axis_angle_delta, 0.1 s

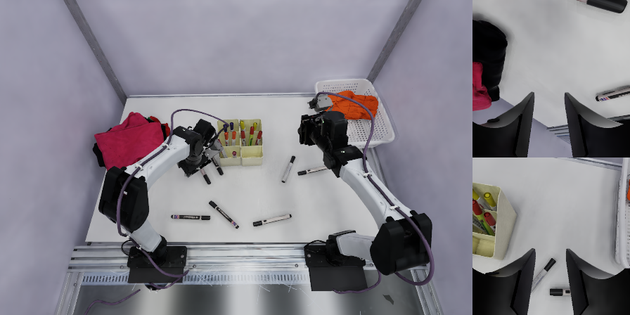R 385 -213 231, 88 21 -43, 23 -97 0, 34. L 288 219 121, 24 18 -95, -74 -60 -30, 35. Camera -160 16 970, 51 1 -86, 0 -100 -2

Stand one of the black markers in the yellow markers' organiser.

right rotation: -0.05 -0.14 -0.99 0.1; gripper: 3.5
left position: 1.1 -2.5 -0.5; rotation: 0.16 0.19 -0.97 28.4; gripper: 4.0
